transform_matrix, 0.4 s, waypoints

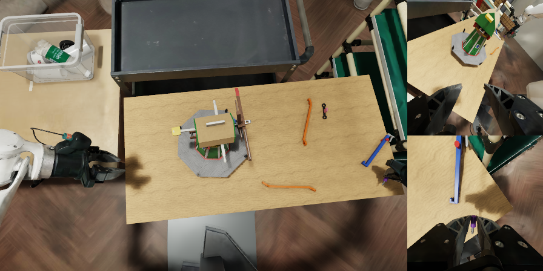R 333 -593 66, 3 1 -100, -59 -80 -2, 9. L 388 252 224, -1 -71 -71, -72 -48 50, 42. Camera 308 22 861, 24 -1 -97, -4 -100 0
right matrix: 0.804 -0.594 0.027 0.333 -0.594 -0.804 0.009 -0.593 0.017 -0.024 -1.000 0.066; gripper: 0.009
left matrix: 0.692 -0.722 -0.014 0.388 -0.517 -0.482 -0.707 0.252 0.503 0.497 -0.707 0.224; gripper: 0.042

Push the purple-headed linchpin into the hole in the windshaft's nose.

right matrix: 0.920 -0.243 0.306 0.363 -0.305 -0.936 0.174 -0.491 0.245 -0.254 -0.936 0.114; gripper: 0.000
left matrix: 0.692 -0.721 -0.014 0.388 -0.517 -0.483 -0.707 0.252 0.503 0.496 -0.707 0.224; gripper: 0.043
